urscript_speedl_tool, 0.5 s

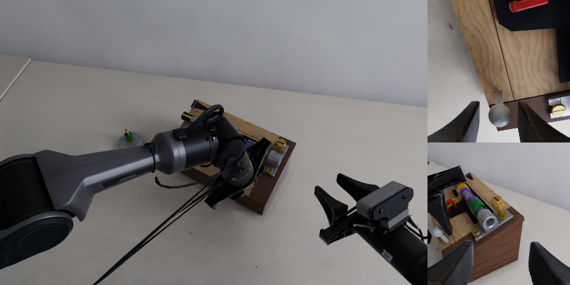R 213 522 289, -47 24 85, 88 0 48, 46. L 65 592 336, 26 95 19, 69 -32 65, 33. Camera 697, 0 80 60, 100 0 0

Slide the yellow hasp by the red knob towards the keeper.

speedl(in_tool([0.000, 0.000, 0.000, 0.00, 0.00, 0.00]), a=5) # right
rq_move(142) # right
speedl(in_tool([0.019, 0.001, -0.082, -0.04, 0.05, 0.09]), a=5) # left
rq_move(169) # left
